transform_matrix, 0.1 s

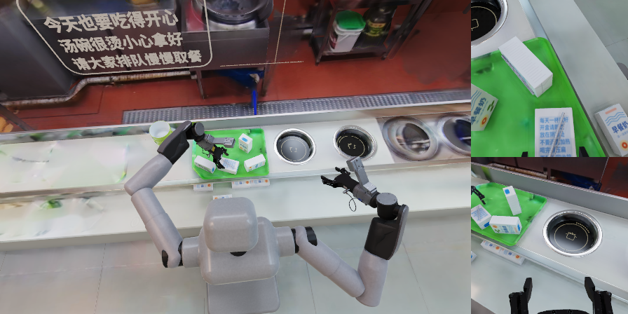R 254 -418 357, 73 34 -59, 40 -92 -3, 70. L 457 25 180, -18 -46 -87, -93 37 -1, 70. Camera -118 5 1322, 46 -3 -89, -10 -99 -2
right matrix: 0.550 0.398 0.734 0.254 0.213 -0.917 0.337 -0.418 0.808 -0.029 -0.589 0.357; gripper: 0.070
left matrix: -0.329 -0.927 -0.179 0.457 -0.807 0.375 -0.457 0.025 0.491 -0.006 -0.871 0.180; gripper: 0.070

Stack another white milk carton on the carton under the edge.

left matrix: -0.328 -0.925 -0.191 0.448 -0.808 0.380 -0.451 0.013 0.489 0.007 -0.872 0.156
